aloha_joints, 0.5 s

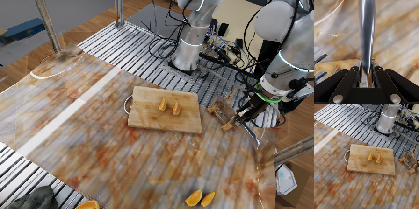R joints 34 -19 28 128 -15 54 19, 310 376 101, 1 1 -100, 81 -59 0, 14. Camera 855 196 693, -57 -21 -79, -49 87 12
[0.598, -0.326, 0.486, 2.227, -0.262, 0.947, 0.336, 0.14]

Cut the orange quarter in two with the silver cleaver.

[0.613, -0.357, 0.462, 2.245, -0.289, 0.982, 0.356, 0.00]
